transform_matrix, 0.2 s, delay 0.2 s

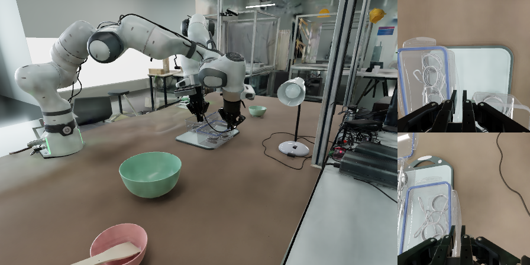R 605 -46 106, -19 36 -91, 98 0 -21, 14. L 423 -39 109, 20 0 -98, -98 -1 -20, 13. Camera 1078 -961 465, -55 76 -36, 81 58 -1
right matrix: 0.074 0.978 -0.194 0.605 0.932 0.002 0.362 -0.046 0.355 -0.208 -0.912 0.106; gripper: 0.014
left matrix: 0.006 -0.980 0.201 0.423 -1.000 -0.006 0.000 -0.039 0.001 -0.201 -0.980 0.109; gripper: 0.013

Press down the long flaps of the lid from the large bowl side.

right matrix: 0.055 0.977 -0.206 0.609 0.918 0.032 0.395 -0.043 0.392 -0.211 -0.895 0.086
left matrix: 0.025 -0.979 0.200 0.428 -1.000 -0.024 0.004 -0.044 0.001 -0.200 -0.980 0.091; gripper: 0.014
